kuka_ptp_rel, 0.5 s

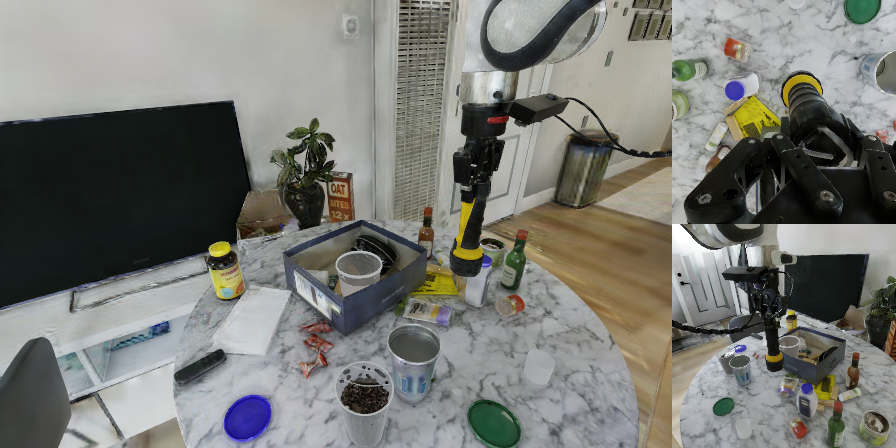R joints 3 -8 -9 -130 -2 122 -4, 492 -54 350, -3 -1 -100, 2 100 -1, 51. Camera 229 528 591, 68 -58 -45, -66 -75 -5

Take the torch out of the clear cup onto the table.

PTP_REL {A1 -2.31, A2 -6.88, A3 -3.21, A4 -11.79, A5 -2.62, A6 5.41, A7 -3.63}
GRIP(11.3)
